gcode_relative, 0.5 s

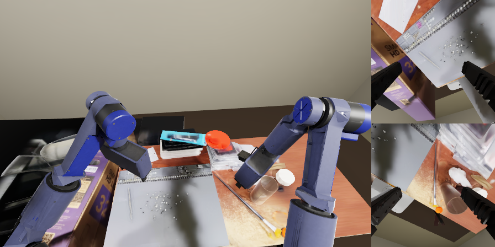R 598 -193 186, 7 7 -100, 67 -74 0, 82. L 611 171 166, 0 0 -100, -45 -89 0, 82. Base. Camera 363 -2 654, 70 1 -72, 2 -100 1

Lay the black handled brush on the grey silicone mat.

T1 G91 G1 X0.9 Y-3.7 Z-0.1 A-0.4 B0.1 C-0.1 S41.1
